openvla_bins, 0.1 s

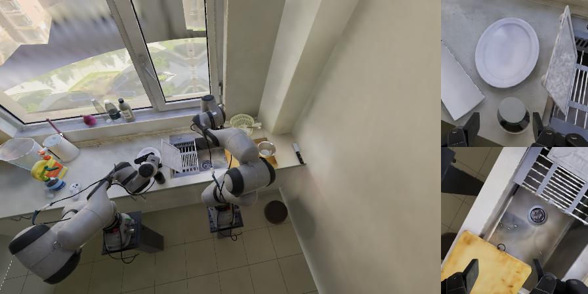R -63 -63 1235, 1 57 82, -65 -62 44, 67. L -465 153 1221, -28 10 96, 86 -41 29, 66. Camera 1322, 0 -57 -82

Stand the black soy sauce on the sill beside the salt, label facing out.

128 128 128 128 128 128 190 127 129 133 128 128 128 189
